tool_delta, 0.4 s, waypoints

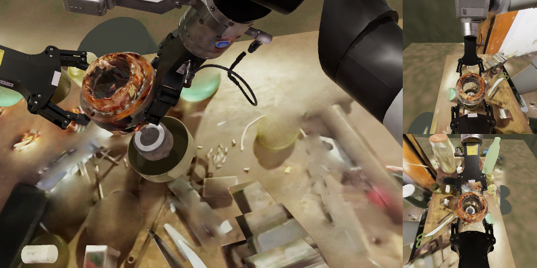R -239 514 368, -70 71 10, 15 0 99, 68. L -340 515 382, 70 71 -9, -13 0 -99, 69. Camera 715, -29 83 47, 95 33 0

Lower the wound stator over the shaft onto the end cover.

R476495559502503497495 L456502541499503501494
